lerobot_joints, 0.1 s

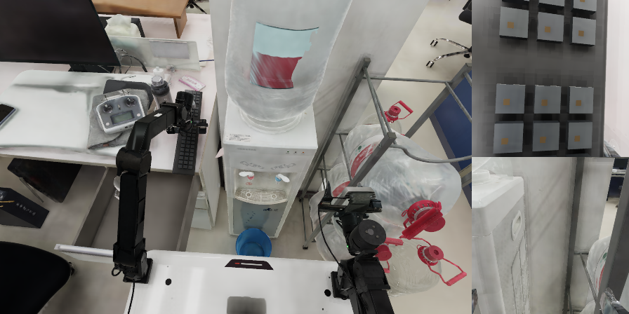R joints 6 2 0 1 4 0, 245 -290 166, 100 1 -5, 1 -100 0, 88. L joints -8 132 103 -33 -6 -10, 541 243 21, 42 3 -91, 7 -100 0, 81. Camera -124 3 838, 56 4 -83, 7 -100 0
{"right_j1.pos": 5.6, "right_j2.pos": 1.7, "right_j3.pos": 0.0, "right_j4.pos": 1.0, "right_j5.pos": 4.2, "right_j6.pos": 0.3, "right_grip.pos": 100, "left_j1.pos": -8.4, "left_j2.pos": 131.7, "left_j3.pos": 103.5, "left_j4.pos": -32.8, "left_j5.pos": -5.6, "left_j6.pos": -10.1, "left_grip.pos": 92}

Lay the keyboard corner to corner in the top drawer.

{"right_j1.pos": 5.6, "right_j2.pos": 1.7, "right_j3.pos": 0.0, "right_j4.pos": 1.0, "right_j5.pos": 4.2, "right_j6.pos": 0.3, "right_grip.pos": 100, "left_j1.pos": -8.5, "left_j2.pos": 131.2, "left_j3.pos": 103.5, "left_j4.pos": -32.7, "left_j5.pos": -5.7, "left_j6.pos": -10.1, "left_grip.pos": 77}
